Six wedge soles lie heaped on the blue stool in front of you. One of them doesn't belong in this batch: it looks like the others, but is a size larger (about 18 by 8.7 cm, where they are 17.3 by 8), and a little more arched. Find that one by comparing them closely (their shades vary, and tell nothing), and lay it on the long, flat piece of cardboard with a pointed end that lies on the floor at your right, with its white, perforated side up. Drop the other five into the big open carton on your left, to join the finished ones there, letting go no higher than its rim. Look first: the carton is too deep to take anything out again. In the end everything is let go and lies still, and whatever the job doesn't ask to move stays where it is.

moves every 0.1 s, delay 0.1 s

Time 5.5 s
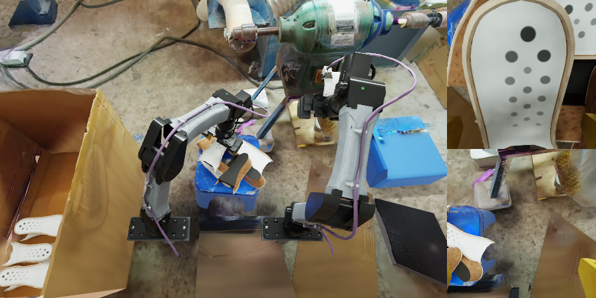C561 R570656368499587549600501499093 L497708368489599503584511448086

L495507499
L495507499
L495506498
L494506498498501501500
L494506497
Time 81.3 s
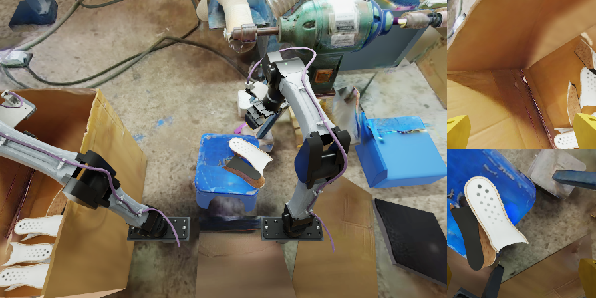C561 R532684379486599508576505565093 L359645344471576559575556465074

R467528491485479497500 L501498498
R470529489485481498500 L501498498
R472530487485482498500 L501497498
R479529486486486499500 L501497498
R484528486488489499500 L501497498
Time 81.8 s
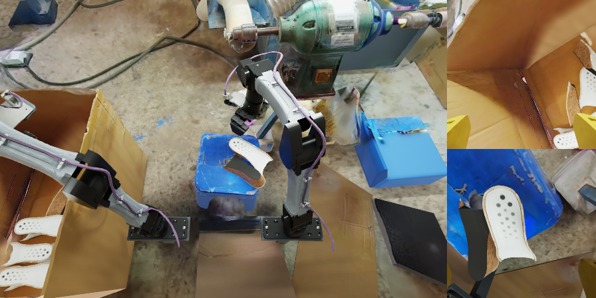C561 R519696379490599494559511580093 L359645344471576559575556465074

R490525485490493499500 L501497498
R493525486491495499500 L501497498
R494526486492496499500 L501497499
R494527488493497500500 L501496499
R495521490494498500500 L500495498
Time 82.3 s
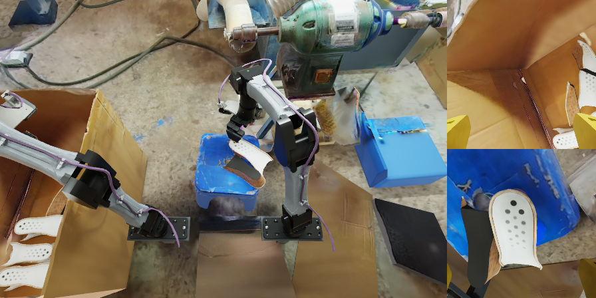C561 R516703377492599487554515583093 L359645344472576559576555465074

R496519491495498501500 L500495498
R496517492495498501500 L500495498
R496516490495498500500 L500495498
R496514491495499500500 L500495498
R496515490495499500500 L500495498
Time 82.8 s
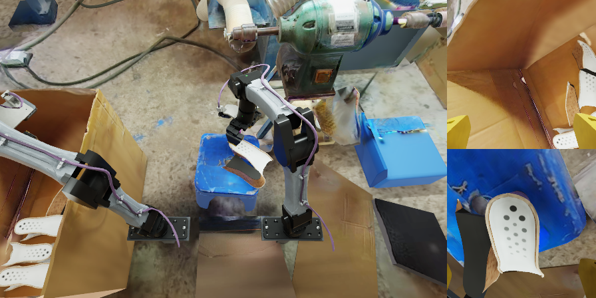C561 R516707376492599487553515583093 L359645344472576559576555465074

R498511491496499500500 L500495498
R499506493497500499500 L500495498
R499502495 L500495498
R499501494 L500495499
R499502494 L500495498
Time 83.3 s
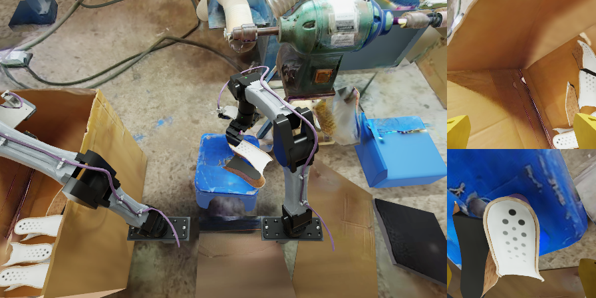C561 R516709376492599487553515583093 L359645344472576558576555465074

R499502494 L501495499
R499502494 L500495499
R499502494 L501495499
R499502494 L500495498
R499501494 L500495498
R500501494 L500495499
R501501495 L501495499
R501501495 L501495499
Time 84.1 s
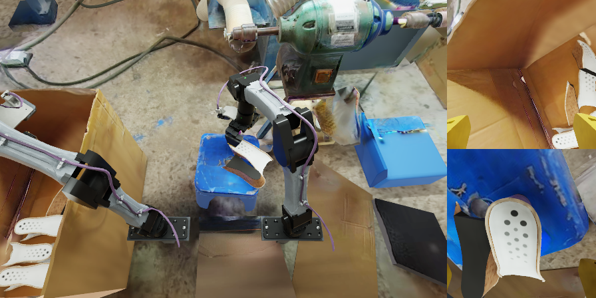C561 R515709376492599487553515584093 L359645344471576558576555466074

R501501495 L500495498
R501501495 L500495499
R501501495 L501495499
R501501495 L501495499
R501501495 L500495498
R501501495 L500495498
R501501496 L501495499
R501501497 L501495499
L501495499
L500495499
L501495499
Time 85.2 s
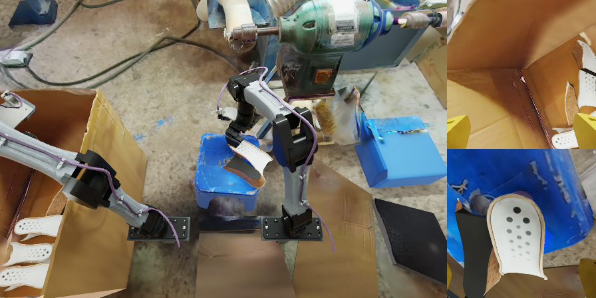C561 R516709375493599485553516583093 L359645344471576558576555466074

R496510501502500502500 L500495498
R491520502504500503500 L500495498
R490530501503500503500 L500495499
R490534503504500503500 L501495499
R491532507505501503500 L501495499
R493532507504501502500 L500495499
R494524507503501502500 L501495499
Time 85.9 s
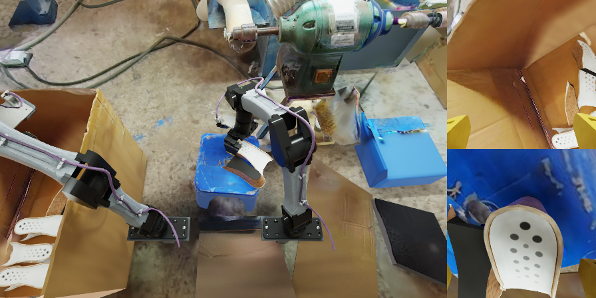C561 R515719372494598483553518583093 L359645344471576558576555466074

R494519507504500502500 L500495499
R495517506504500502500 L500495498
R495517505504500502500 L500495498
R496517504503500502500 L501495499
R496516504503500502500 L501495499
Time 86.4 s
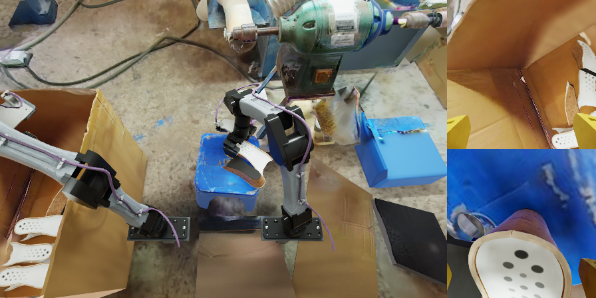C561 R514725372493598484553517583093 L359645344471576558576555466074

R496514504503500502500 L501495499
R498506503503500502460 L500495499
R499499503503500502460 L501495499
R499498503503500502460 L500495498
R499499503503500502460 L500495498
